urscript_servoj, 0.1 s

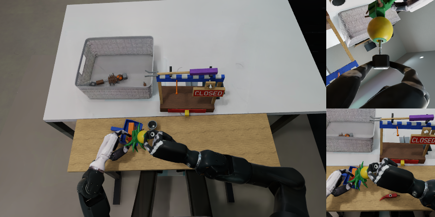R joints -44 -31 60 -27 -108 6 1, 385 44 223, 83 51 -22, -38 81 45, 25, tips 2 91 167, 2 135 185, -10 96 122, -27 101 119, -48 106 117. L joints -7 0 16 -24 38 8 -44, 412 134 94, 32 -81 -49, 93 17 33, 15, tips -4 107 162, -3 144 171, 7 109 114, 24 112 115, 42 111 114. Camera 146 -12 862, 45 2 -89, -4 -100 -4
servoj([-0.7682, -0.5426, 1.0558, -0.4669, -1.8767, 0.1040, 0.0118]) # right
rq_move(186) # right
set_thumb([0.002, 0.091, 0.167]) # right
set_index([0.002, 0.135, 0.185]) # right
set_middle([-0.010, 0.096, 0.122]) # right
set_ring([-0.027, 0.101, 0.119]) # right
set_little([-0.048, 0.106, 0.117]) # right
servoj([-0.1221, 0.0047, 0.2783, -0.4216, 0.6600, 0.1312, -0.7739]) # left
rq_move(214) # left
set_thumb([-0.004, 0.107, 0.162]) # left
set_index([-0.003, 0.144, 0.171]) # left
set_middle([0.007, 0.109, 0.114]) # left
set_ring([0.024, 0.112, 0.115]) # left
set_little([0.042, 0.111, 0.114]) # left

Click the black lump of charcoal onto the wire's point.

servoj([-0.7422, -0.5161, 1.0434, -0.4449, -1.8917, 0.0946, 0.0000]) # right
rq_move(255) # right
set_thumb([0.002, 0.090, 0.167]) # right
set_index([0.002, 0.136, 0.185]) # right
servoj([-0.1267, 0.0059, 0.2767, -0.4190, 0.6560, 0.1264, -0.7743]) # left
rq_move(255) # left
